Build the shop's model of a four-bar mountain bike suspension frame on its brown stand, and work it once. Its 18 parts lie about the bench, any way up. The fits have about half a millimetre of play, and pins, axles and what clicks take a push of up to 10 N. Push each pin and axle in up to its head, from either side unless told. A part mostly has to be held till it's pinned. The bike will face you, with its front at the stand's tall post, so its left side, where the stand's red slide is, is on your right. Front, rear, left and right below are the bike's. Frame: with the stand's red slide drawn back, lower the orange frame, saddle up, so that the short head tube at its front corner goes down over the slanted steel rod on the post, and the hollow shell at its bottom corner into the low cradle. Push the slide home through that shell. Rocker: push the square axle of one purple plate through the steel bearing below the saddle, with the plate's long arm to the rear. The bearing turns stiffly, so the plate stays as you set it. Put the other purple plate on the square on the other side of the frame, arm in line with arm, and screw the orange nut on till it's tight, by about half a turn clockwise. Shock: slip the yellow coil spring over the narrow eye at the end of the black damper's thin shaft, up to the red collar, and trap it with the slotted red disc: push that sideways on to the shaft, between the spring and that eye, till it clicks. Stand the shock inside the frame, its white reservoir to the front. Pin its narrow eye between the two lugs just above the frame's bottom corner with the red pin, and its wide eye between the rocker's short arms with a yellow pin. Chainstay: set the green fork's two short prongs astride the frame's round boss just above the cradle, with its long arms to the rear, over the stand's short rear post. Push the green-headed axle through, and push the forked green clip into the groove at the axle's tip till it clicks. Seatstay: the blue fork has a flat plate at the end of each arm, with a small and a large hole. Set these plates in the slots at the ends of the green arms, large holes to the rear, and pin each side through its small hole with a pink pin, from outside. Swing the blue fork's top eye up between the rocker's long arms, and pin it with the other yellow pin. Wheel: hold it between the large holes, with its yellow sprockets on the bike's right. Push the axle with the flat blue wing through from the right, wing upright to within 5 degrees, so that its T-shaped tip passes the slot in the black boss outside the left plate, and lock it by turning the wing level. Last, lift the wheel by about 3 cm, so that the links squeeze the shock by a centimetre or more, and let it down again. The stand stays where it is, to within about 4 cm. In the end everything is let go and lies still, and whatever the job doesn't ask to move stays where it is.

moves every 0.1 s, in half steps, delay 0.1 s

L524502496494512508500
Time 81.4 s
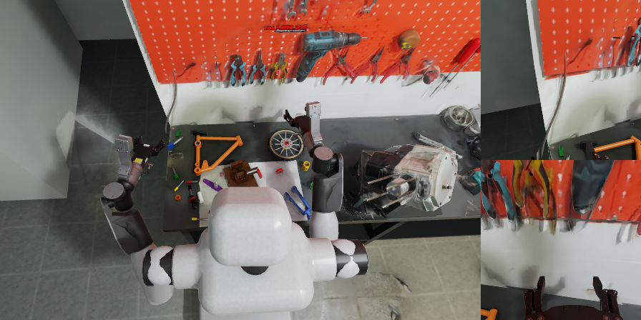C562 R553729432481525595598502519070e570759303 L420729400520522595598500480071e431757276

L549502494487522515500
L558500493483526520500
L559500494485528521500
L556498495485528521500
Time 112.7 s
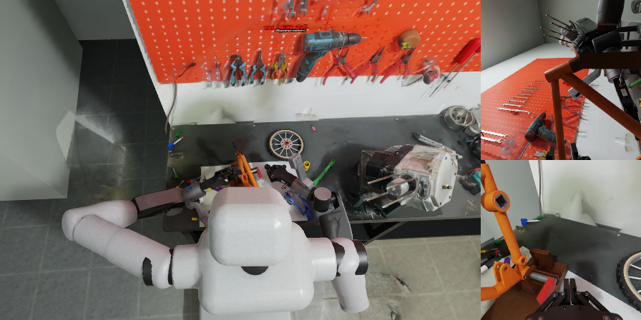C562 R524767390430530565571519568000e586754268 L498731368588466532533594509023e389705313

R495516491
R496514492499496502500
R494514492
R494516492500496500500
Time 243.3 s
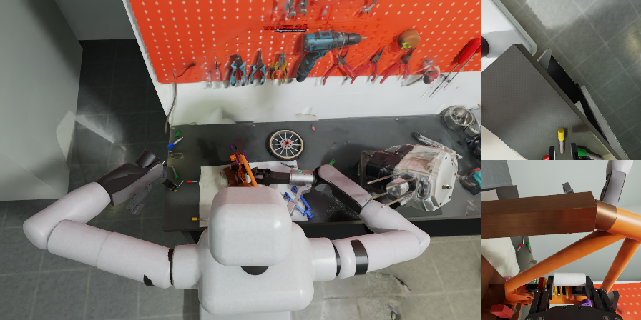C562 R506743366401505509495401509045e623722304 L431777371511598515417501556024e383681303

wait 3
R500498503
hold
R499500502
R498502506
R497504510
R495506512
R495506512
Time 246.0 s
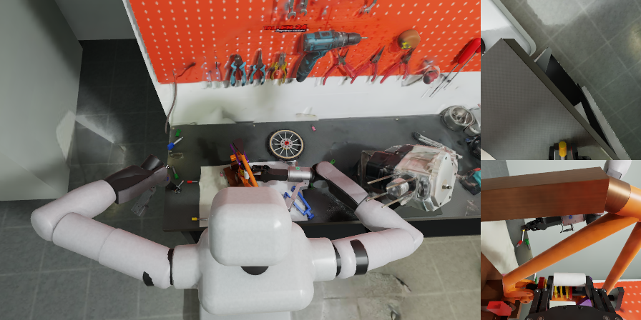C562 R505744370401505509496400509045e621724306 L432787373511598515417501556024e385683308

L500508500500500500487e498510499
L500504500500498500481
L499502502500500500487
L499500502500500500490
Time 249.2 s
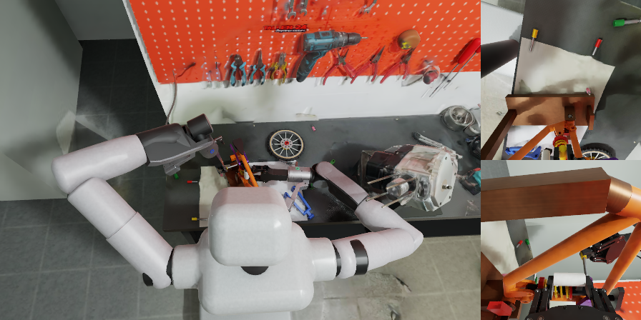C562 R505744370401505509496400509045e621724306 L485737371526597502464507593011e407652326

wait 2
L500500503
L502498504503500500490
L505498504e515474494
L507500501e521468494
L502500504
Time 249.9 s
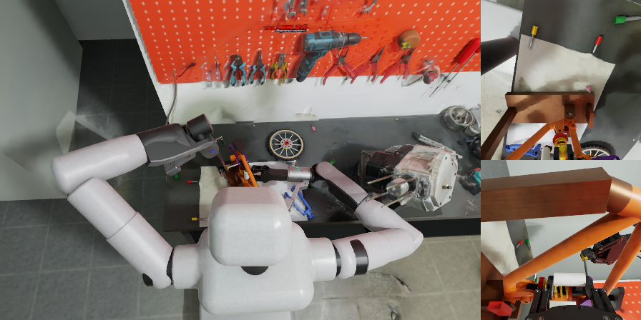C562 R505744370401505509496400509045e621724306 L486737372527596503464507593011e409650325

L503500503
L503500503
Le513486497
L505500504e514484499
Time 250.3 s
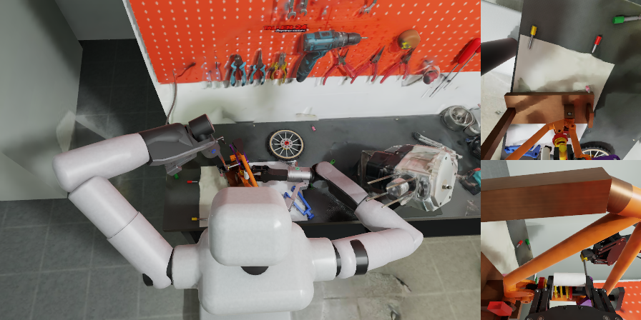C562 R505744370401505509496400509045e621724306 L487737372527596503464506593011e411648325

L505500504
L507500504
L507500504
L512500505
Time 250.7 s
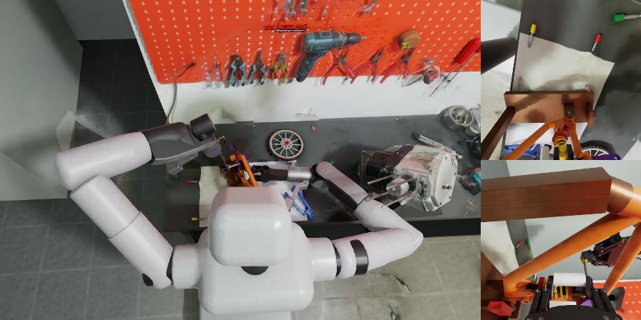C562 R505744370401505509496400509045e621724306 L488737372526596504464506593011e413646325

L513500506
L510500503
L510500503e516490503
L513500506e519490505
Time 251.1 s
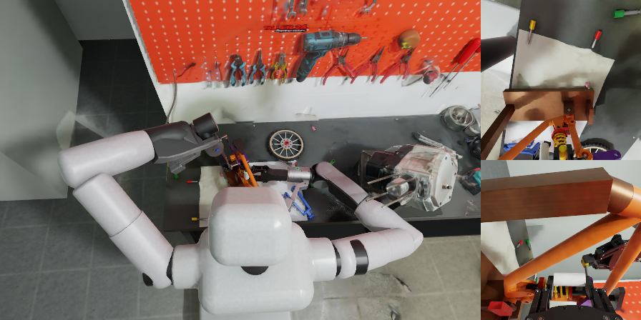C562 R505745370401505509496401509045e621724306 L489737373526596504464506593011e414646326

L507500504
L509500502
L513500503
L510500503
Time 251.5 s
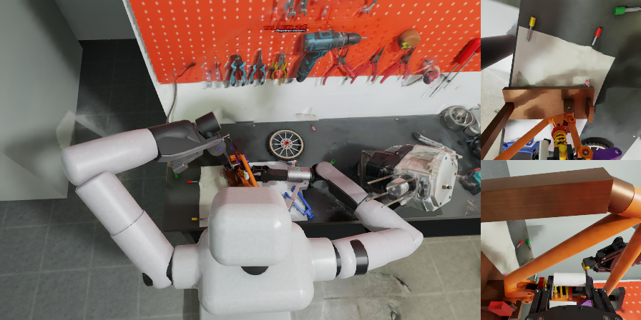C562 R505745370401505509496401509045e621724306 L491737374526597504464506593011e416645327

L510500503
L515500504
L510500503
L504500501
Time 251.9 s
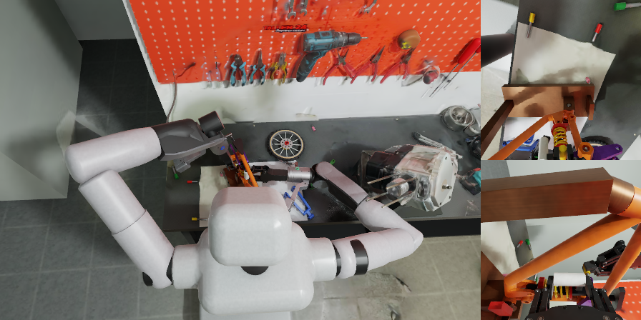C562 R505745370401505509496401509045e621724306 L493737375526597504464506593011e418644328

hold
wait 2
L504500501
hold
L504500501
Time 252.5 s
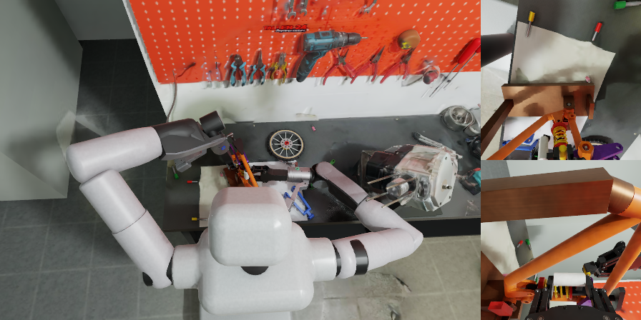C562 R505745370401505509496401509045e621724306 L493737375526597504464506593011e418644329

L504500501
L506500502
L509500502
L510500503
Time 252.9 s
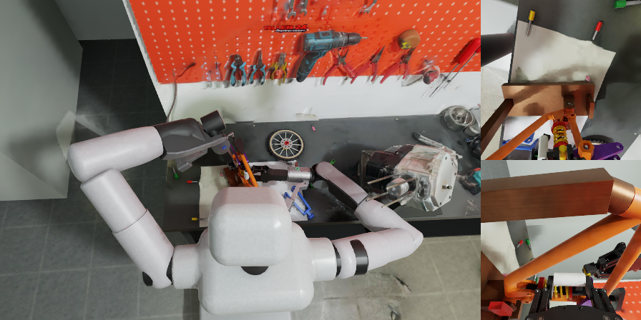C562 R505745370401505509496401509045e621724306 L494737375526597504464506593011e419644329

L509498502e513490500
L506500502e511490499
L504500501
L504498501
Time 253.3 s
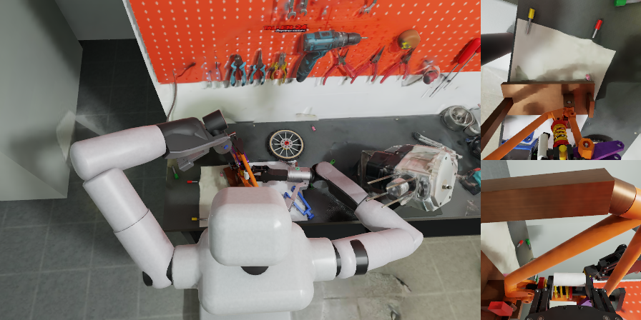C562 R505745370401505509496401509045e621724306 L495737375525597504464506593011e421643329

L504498501
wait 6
L504498501501502498514
L504498501501502498511
L503500500498500499508
hold
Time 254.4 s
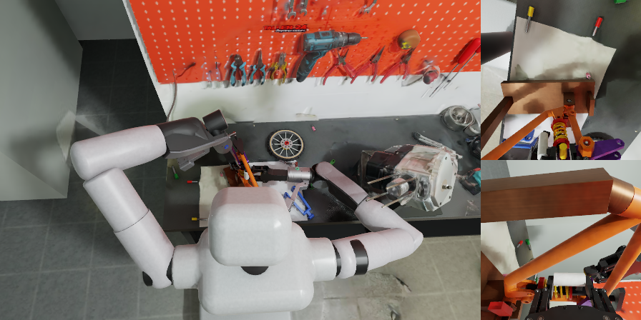C562 R505745370401505509496401509045e621724306 L496737375526596503465506593020e421643329

hold
hold
L487468500500498500500
L476436498497494500500
L471460504491480498500
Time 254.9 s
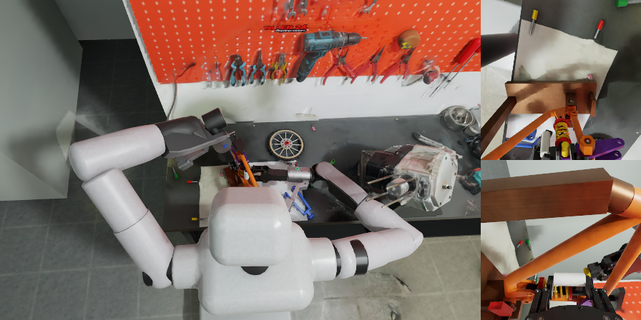C562 R505745370401505509496401509045e621724306 L494733374526597502464508593020e420643328

L472502508487470497500
L468526504483468499500
L469528503481468498500
L469526506481468498500
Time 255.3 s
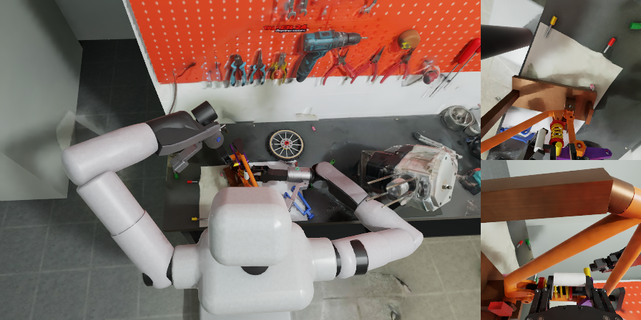C562 R505745370401505509496401509045e621724306 L489733375528596497446518582020e418643327

L468526504480468499500
L468526504480468499500
L468528504481466498500
L468526504481466498500
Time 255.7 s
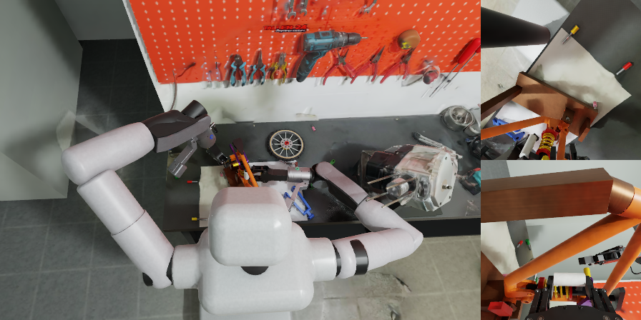C562 R505745370401505509496401509045e621724306 L483738376532594490427532561020e416645328

L468526504481468498500e479524506
L466526506482468500500e474530507
L470526501481468498500
L470526501481468498505
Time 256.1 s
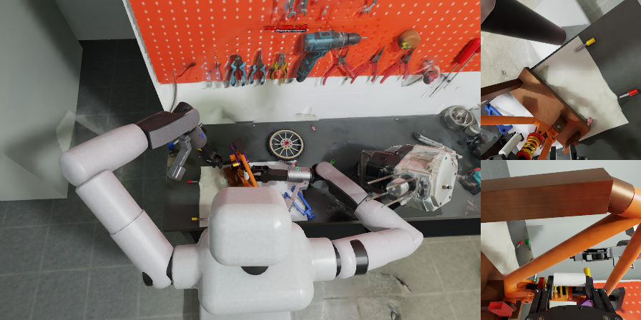C562 R505745370401505509496401509045e621724306 L478743376537592485416540537020e414649329

L466528503480468499505
L466528506480468499500e479528503
L468528504480468499500e470536501
L472526503483468496500
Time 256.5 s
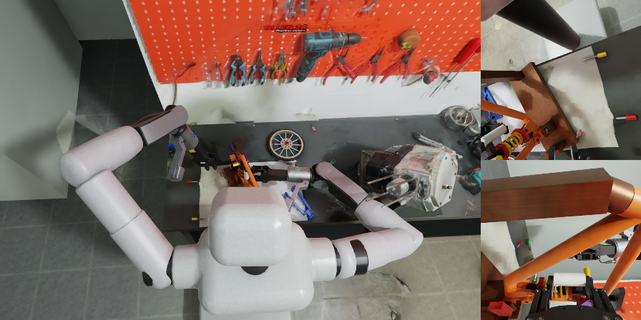C562 R505745370401505509496401509045e621724306 L472748378543589481411545510024e411652329

L470526501481468498500
L467528502481468498500
L469528503481468498500
L470528501481468498500
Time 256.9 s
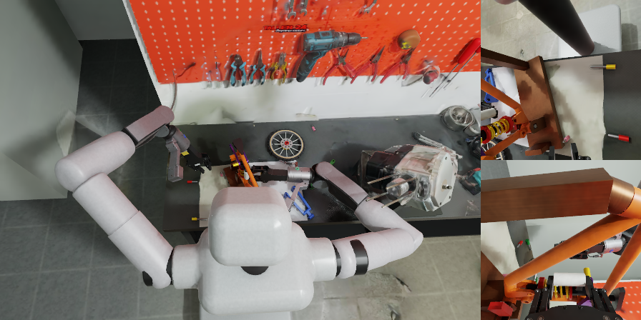C562 R505745370401505509496401509045e621724306 L467753378548585480412546486024e407657329

L470528501481468498500
L470526501481468498500
L470526501481468498500
L470528501480466496500
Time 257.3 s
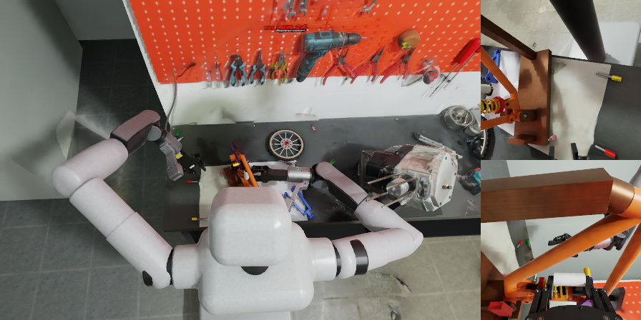C562 R505745370401505509496401509045e621724306 L461758379555581481421544457024e402664328

L469528500480466496500
L467528502480468499500
L470526501480468499500
L470526501481468498500e473540480
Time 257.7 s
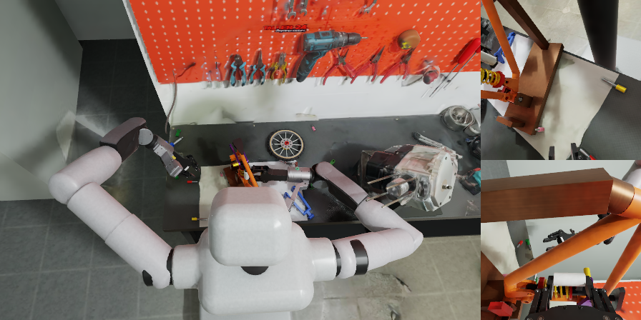C562 R505745370401505509496401509045e621724306 L456763379560578483433538436024e398669326

L470528501481468498500e468544476
L472526503481468495500
L473524501481468495500
L470526501481468498500e476536475
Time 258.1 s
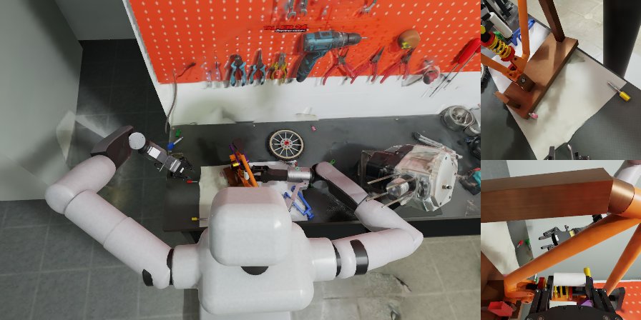C562 R505745370401505509496401509045e621724306 L450768380567574489454528416024e393677322

L469528500480468499500e475542471
L475524502481466495500
L473524501483468496500
L481516498490482500500
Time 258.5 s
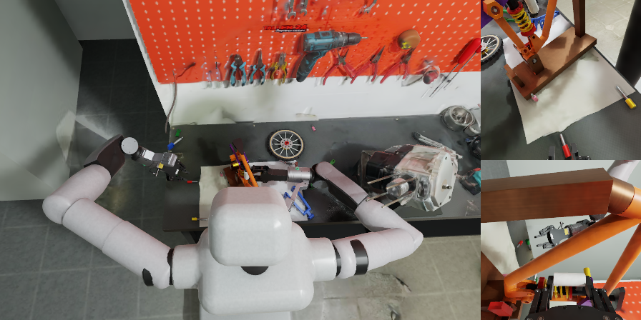C562 R505745370401505509496401509045e621724306 L444774381570571495476516404024e390683318

L483514499490484500500e487530479
L483514502488480498500e485534477
L482516500488480495500
L490510497493490499500
